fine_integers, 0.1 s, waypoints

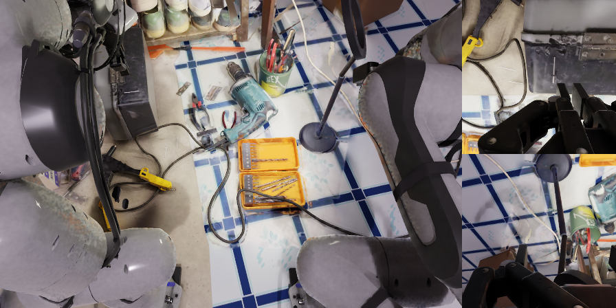R 352 -291 416, 51 0 -86, -1 100 0, 89. L 527 305 267, 0 0 -100, 97 22 0, 13. Camera -99 2 919, 49 1 -87, 1 -100 -1
35215,-29087,41620,-76,26035,20,8857,52678,30527,26673,19566,24556,27,1316

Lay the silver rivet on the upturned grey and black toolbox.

35215,-29090,41624,-75,26035,19,8860,52354,30398,27131,19587,24589,-103,1303
